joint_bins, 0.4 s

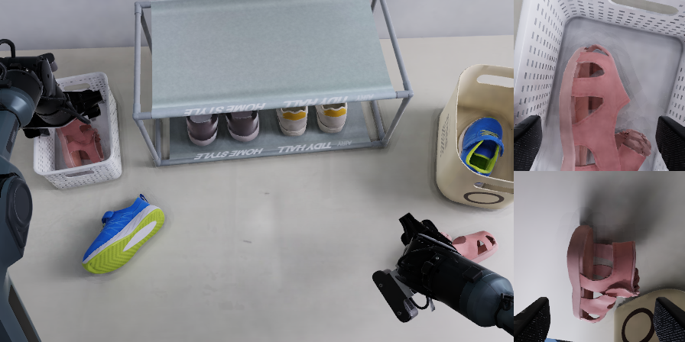R joints 39 79 -30 -36 55 -59, 197 -290 110, 25 -43 -87, 87 49 1, 72. L joints 5 121 -95 3 52 -17, 479 378 85, 25 13 -96, 39 -92 -2, 86. Camera 9 8 855, 43 0 -90, 0 -100 0

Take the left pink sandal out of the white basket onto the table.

128 128 128 128 128 128 188 129 134 134 126 113 132 222
